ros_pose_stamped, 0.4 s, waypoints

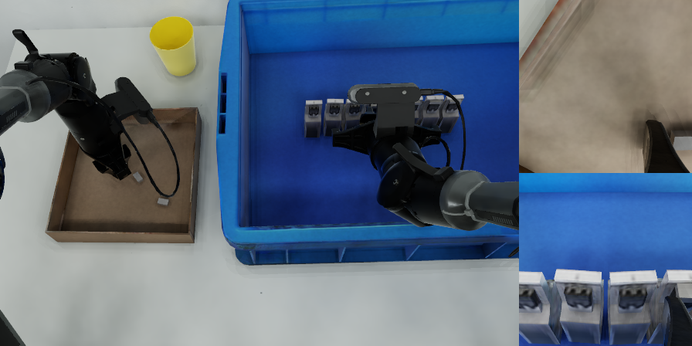R 394 -127 82, 84 1 -54, 2 -100 1, 15. L 348 289 16, -3 1 -100, -78 -62 2, 27. Camera -19 -1 715, 45 7 -89, 3 -100 -6
right_pose: {position: {x: 0.3938, y: -0.1266, z: 0.0820}, orientation: {x: -0.879, y: -0.010, z: -0.477, w: 0.002}}
right_gripper: {position: 0.0152}
left_pose: {position: {x: 0.3478, y: 0.2887, z: 0.0161}, orientation: {x: 0.901, y: -0.433, z: -0.016, w: 0.004}}
left_gripper: {position: 0.0273}

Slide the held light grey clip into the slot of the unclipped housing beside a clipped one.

right_pose: {position: {x: 0.3938, y: -0.1262, z: 0.0820}, orientation: {x: -0.879, y: -0.011, z: -0.478, w: 0.003}}
right_gripper: {position: 0.0118}
left_pose: {position: {x: 0.3477, y: 0.2871, z: 0.0160}, orientation: {x: 0.901, y: -0.433, z: -0.016, w: 0.004}}
left_gripper: {position: 0.0275}
